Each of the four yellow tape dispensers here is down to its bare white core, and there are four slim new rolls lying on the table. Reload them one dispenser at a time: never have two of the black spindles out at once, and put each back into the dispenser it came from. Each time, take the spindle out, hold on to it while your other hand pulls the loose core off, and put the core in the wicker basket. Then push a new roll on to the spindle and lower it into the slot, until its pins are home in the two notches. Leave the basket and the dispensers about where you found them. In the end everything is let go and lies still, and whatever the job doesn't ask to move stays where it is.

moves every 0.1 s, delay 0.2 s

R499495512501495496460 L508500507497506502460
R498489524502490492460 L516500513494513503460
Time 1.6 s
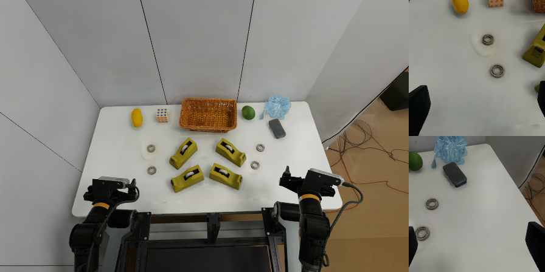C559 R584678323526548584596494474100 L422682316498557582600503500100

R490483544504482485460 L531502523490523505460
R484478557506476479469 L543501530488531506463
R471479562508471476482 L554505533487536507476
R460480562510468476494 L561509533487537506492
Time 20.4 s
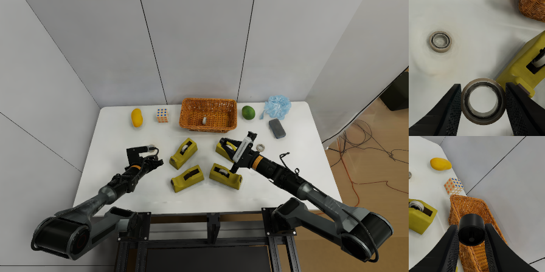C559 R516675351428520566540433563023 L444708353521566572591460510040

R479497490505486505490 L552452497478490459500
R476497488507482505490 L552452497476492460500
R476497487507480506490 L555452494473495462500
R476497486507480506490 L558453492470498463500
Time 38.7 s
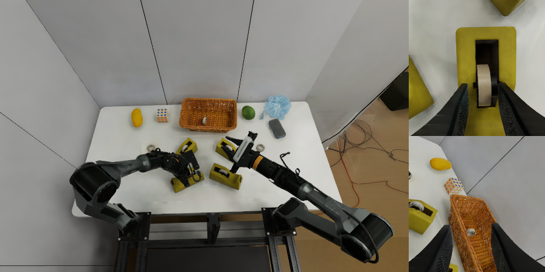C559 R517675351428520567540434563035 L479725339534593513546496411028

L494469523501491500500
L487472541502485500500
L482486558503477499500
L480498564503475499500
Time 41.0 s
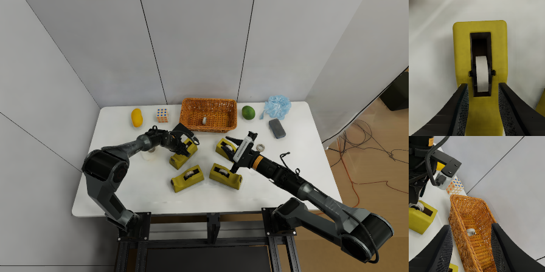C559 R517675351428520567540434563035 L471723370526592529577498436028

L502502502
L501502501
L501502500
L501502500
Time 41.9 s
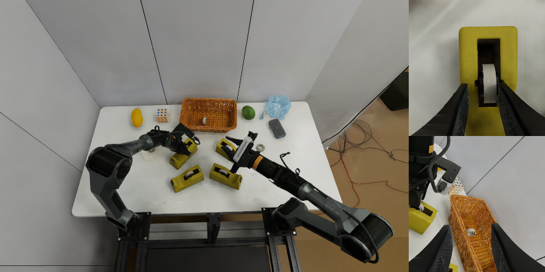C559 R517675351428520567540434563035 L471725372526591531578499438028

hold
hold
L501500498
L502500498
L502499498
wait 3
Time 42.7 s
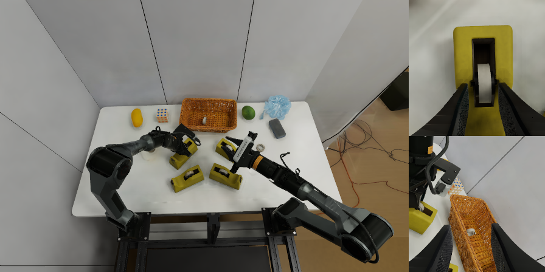C559 R517675351428520567540434563035 L472725371526592530577499437028

hold
hold
L500499500500500500472
L500499500500500500472
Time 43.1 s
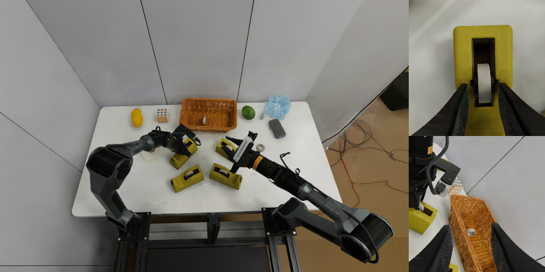C559 R517675351428520567540434563035 L472725371526592530578499437028

L500499500500500500487
L500499500500500500491
L500499500500500500491
L500499500500500500491
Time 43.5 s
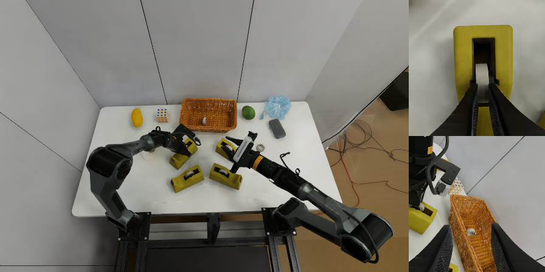C559 R517675351428520567540434563035 L472725371526592530578499437010

L500495500
L500491500502500499491
L500485500503500498491
L500480500505500497491
L499476499506500497491
L499473499507501497491
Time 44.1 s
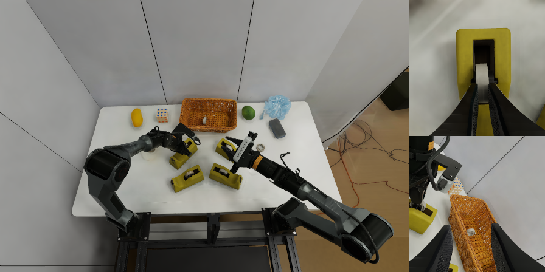C559 R517675351428520567540434563035 L472721371527590533578500437010

R490503504502499501500 L502462499506500496491
R480505508503497503500 L504454499505499496491
R472505511505495505500 L513442492506497494491
R468507513506494507500 L521432487508496492491
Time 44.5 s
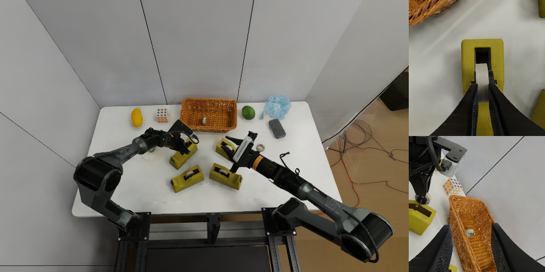C559 R515675352427518566540433562035 L472710371531587539578501438010

R466506513507493508500 L529432481509495491491
R465502514508493509500 L532435477509494491491
R466501514508493509500 L529449479507495493491
R468501513507494508500 L524460483505495495491
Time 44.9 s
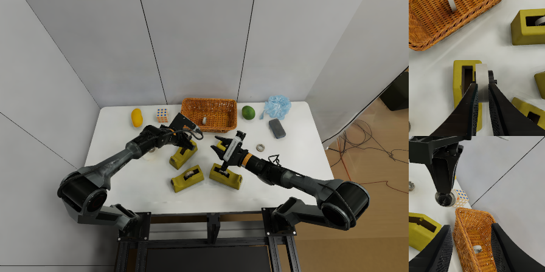C559 R504681356422512561539433563035 L482688365536579549581501441010

R479499508505497505500 L513477492503497497491
R489497504503499503500 L505488498501498498491
R496497502 L501494501
R497497502 L500495502
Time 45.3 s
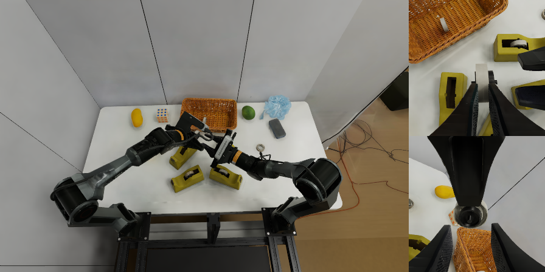C559 R496681358418505557540432562035 L488680361537576554583500444010

R497498501 L500495502
R497498501 L501495502
R498498501 L500496502
L500498501
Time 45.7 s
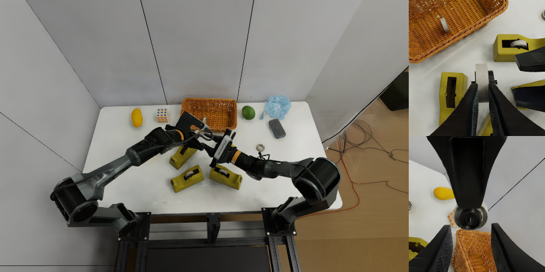C559 R496681359418504557540433562035 L488679361537576554583500444010

hold
hold
hold
R495501505
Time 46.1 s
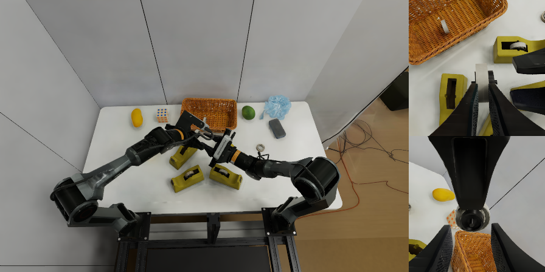C559 R496681359418503558541432562035 L488678361537575554583500444010

R489501510
R487500511
R488500510
R493501506
R497503503
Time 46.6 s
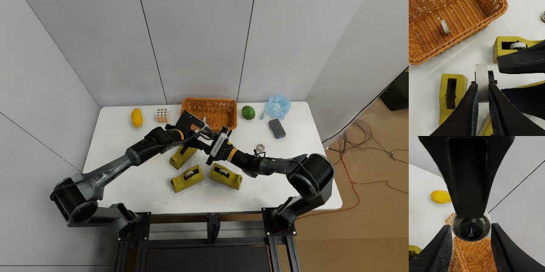C559 R492680362418502557541432561035 L488678361537575554583500444010

R499504501
R500504500
R500503500
R500503500
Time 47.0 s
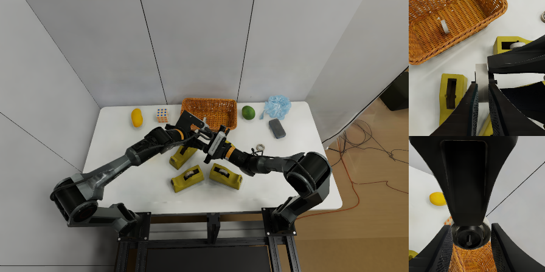C559 R491680363418502557541432561035 L488678361537575554583500444010

R500503501
R500502500
hold
hold
hold
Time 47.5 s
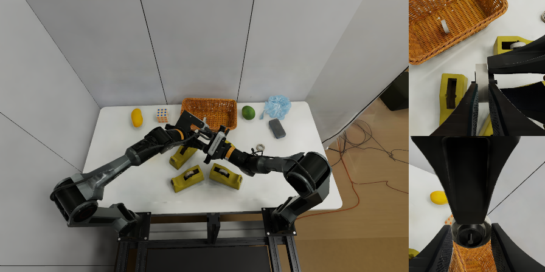C559 R491681363418503558541432561035 L488678361537575554583500444010

R500499500500500500465
R500499500500500501465
R500499500500500501478
R500499500500500500478
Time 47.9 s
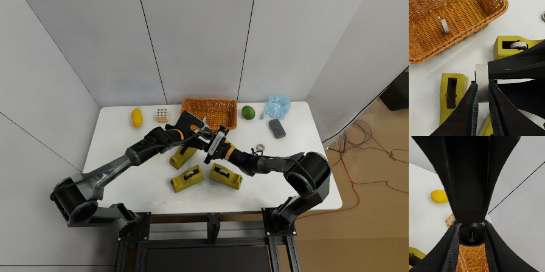C559 R491681363418503558541432562023 L488679361537576554583500444010

R500499500500500500478
hold
L494499505
L487499510
L477501521500499501491
L471503530
L481510545498497501491
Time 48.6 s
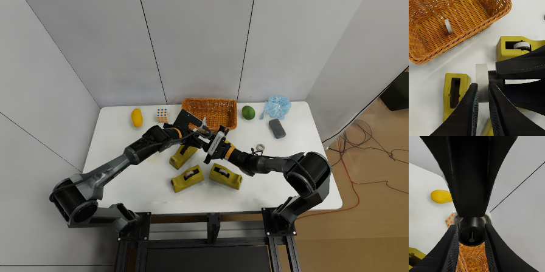C559 R491681363418503558541432562023 L484678364536576554583500445010

L494517557496495502491
R510497495500501500490 L507525565493492503491
R519496491499502498490 L512529567492491504491
R528495487497503497490 L513531565491490504491
